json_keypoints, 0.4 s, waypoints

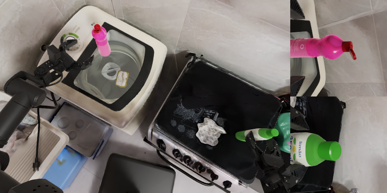R 427 -435 152, 85 8 -53, 7 -100 -3, 69. L 611 415 169, 88 -37 -29, -42 -89 -15, 108. Camera 246 20 899, 27 8 -96, 28 -96 0
{"right": {"points": [325.8, -444.4, 215.4, 424.1, -390.4, 153.8, 430.7, -479.2, 150.8]}, "left": {"points": [505.2, 458.9, 203.5, 584.2, 357.5, 159.2, 638.2, 472.0, 178.3]}}

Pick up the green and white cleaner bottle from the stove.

{"right": {"points": [325.2, -435.2, 266.5, 425.1, -402.3, 203.8, 428.9, -450.7, 203.3]}, "left": {"points": [505.2, 459.0, 203.7, 584.2, 357.6, 159.3, 638.2, 472.0, 178.3]}}
